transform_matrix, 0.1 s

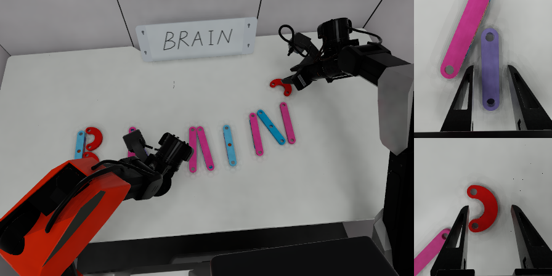R 523 -239 53, 43 43 -79, 71 -71 0, 45. L 309 186 14, 57 24 -79, 39 -92 0, 36. Camera 61 52 712, 40 -4 -91, -10 -99 0
right matrix: 0.559 0.706 0.434 0.523 0.559 -0.708 0.432 -0.239 0.612 0.000 -0.791 0.053; gripper: 0.045
left matrix: 0.721 0.394 0.570 0.309 0.312 -0.919 0.240 0.186 0.619 0.005 -0.786 0.014; gripper: 0.036

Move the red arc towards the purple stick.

right matrix: 0.552 0.713 0.432 0.524 0.564 -0.701 0.437 -0.242 0.614 0.003 -0.789 0.031; gripper: 0.046
left matrix: 0.727 0.394 0.562 0.313 0.312 -0.919 0.241 0.184 0.612 0.000 -0.791 0.029
